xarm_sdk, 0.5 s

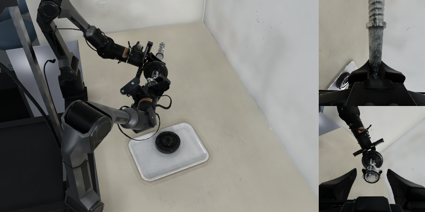R 283 64 226, 35 91 -23, 73 -11 68, 84. L 346 191 191, 88 -36 -32, 37 7 93, 22. Camera 98 -745 994, 17 66 -73, 97 -25 0
right.set_servo_cartesian([283.2, 64.0, 226.4, 108.9, -44.4, 145.5])
right.set_gripper_position(713)
left.set_servo_cartesian([346.3, 191.1, 191.4, 108.9, 11.3, 71.5])
left.set_gripper_position(189)

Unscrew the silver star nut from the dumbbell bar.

right.set_servo_cartesian([284.0, 63.8, 226.4, 242.3, -61.4, 4.5])
right.set_gripper_position(720)
left.set_gripper_position(0)
